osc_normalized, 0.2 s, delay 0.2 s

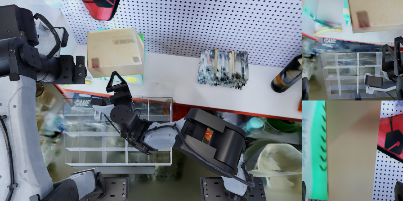R 334 159 160, 96 26 -8, 6 8 100, 95. L 279 269 320, 48 -2 -88, -2 -100 2, 95. Camera -30 34 798, 42 1 -91, 0 -100 -2

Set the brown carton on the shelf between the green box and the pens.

[0.131, 0.055, -0.019, 0.000, 0.000, 0.000, -0.96, 0.001, 0.002, 0.000, 0.004, -0.002, 0.002, -0.95]
